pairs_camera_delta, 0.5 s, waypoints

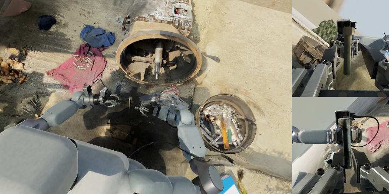R -78 42 1111, -96 -25 15, 27 -55 79, 12. L -108 21 1104, 96 3 -29, -26 55 -79, 35. Camera 1389, 0 -24 -97

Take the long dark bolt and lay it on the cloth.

R: position x=-12 y=+0 z=+2 rotation rx=+0.1 ry=-0.1 rz=-0.5 grip=-12 | L: position x=+0 y=+0 z=+1 rotation rx=-0.2 ry=+0.0 rz=-0.1 grip=-1
